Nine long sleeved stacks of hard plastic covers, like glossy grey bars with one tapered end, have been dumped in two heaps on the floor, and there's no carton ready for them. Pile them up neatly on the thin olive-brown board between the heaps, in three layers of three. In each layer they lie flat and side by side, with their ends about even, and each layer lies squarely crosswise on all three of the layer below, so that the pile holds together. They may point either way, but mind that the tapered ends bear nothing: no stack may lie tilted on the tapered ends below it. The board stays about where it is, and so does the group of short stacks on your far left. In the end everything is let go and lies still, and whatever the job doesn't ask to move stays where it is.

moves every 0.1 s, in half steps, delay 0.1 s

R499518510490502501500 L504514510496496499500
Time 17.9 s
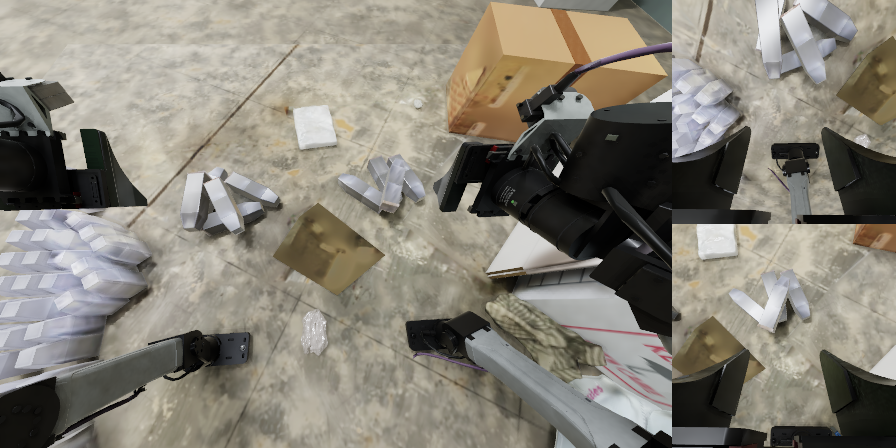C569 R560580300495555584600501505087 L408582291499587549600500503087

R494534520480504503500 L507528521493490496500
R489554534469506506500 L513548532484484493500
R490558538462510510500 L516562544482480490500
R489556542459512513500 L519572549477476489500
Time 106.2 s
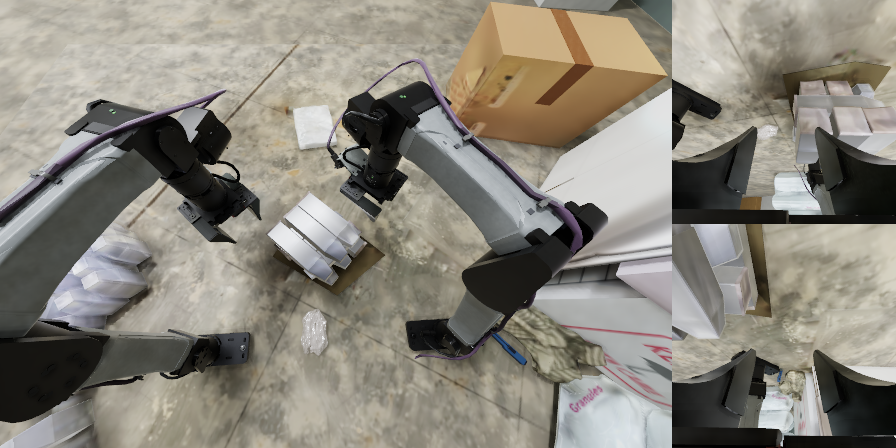C569 R532616305500600499566500575071 L449616290498600500566501575071

hold
hold
hold
hold
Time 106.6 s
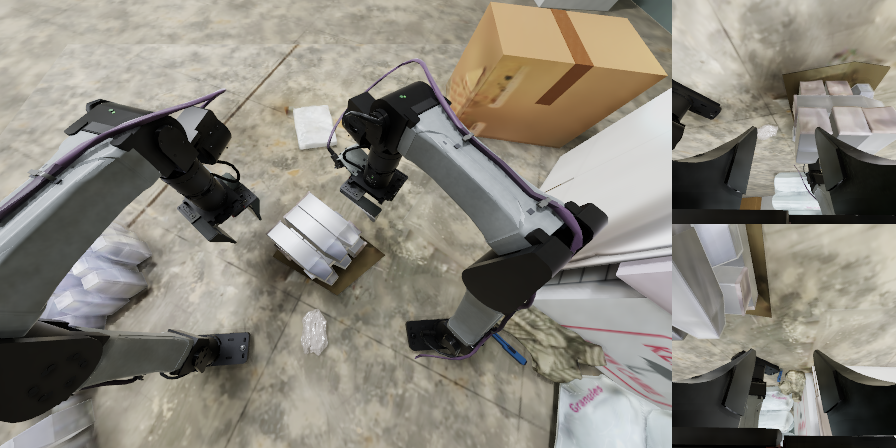C569 R532616305500600499566500575071 L449616290498600500566501575071

done
